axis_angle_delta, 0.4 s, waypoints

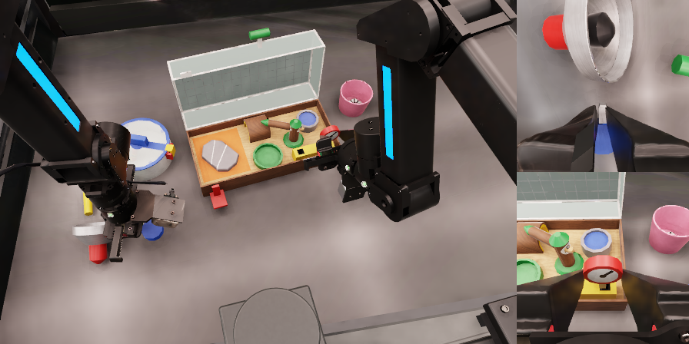R 405 -201 92, 82 6 -57, 6 -100 -2, 37. L 326 199 49, -2 2 -100, 97 -24 -2, 8. Camera 32 38 713, 47 -11 -88, -24 -97 0

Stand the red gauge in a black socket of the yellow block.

right position: -0.1 0.0 -1.0; rotation: -0.02 0.98 -0.18 0.3; gripper: 0.0
left position: 0.0 0.0 0.0; rotation: -0.08 -0.76 0.65 0.2; gripper: 0.0
